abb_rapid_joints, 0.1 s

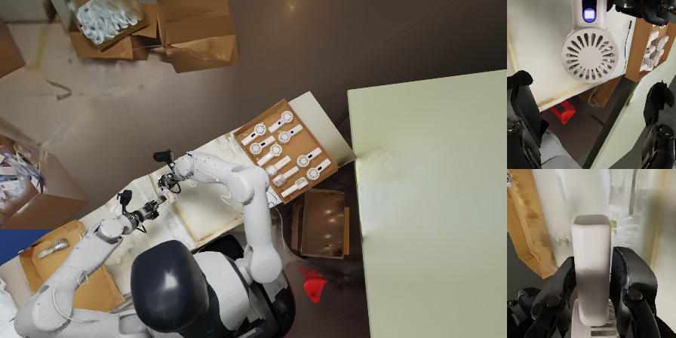R joints -139 74 121 -88 99 -4 30, 480 5 178, 15 70 -70, 0 -70 -71, 29. L joints 117 68 -111 -117 -109 -10 -19, 392 38 231, 22 -67 -71, 14 -70 70, 90. Camera 102 -268 1490, 19 -9 -98, -47 -88 -1
T_ROB_R: MoveAbsJ [-139.5,73.7,120.8,-87.9,99.2,-4.5,29.5], vmax, fine, tool0;
T_ROB_R: g_MoveTo 29.3;
T_ROB_L: MoveAbsJ [117.3,67.9,-110.9,-117.4,-109.0,-9.5,-19.2], vmax, fine, tool0;
T_ROB_L: g_MoveTo 90.0;

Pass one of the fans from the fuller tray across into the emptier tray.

T_ROB_R: g_MoveTo 0.0;
T_ROB_L: MoveAbsJ [124.8,72.8,-114.4,-113.3,-110.0,-10.9,-15.7], vmax, fine, tool0;
T_ROB_L: g_MoveTo 89.4;
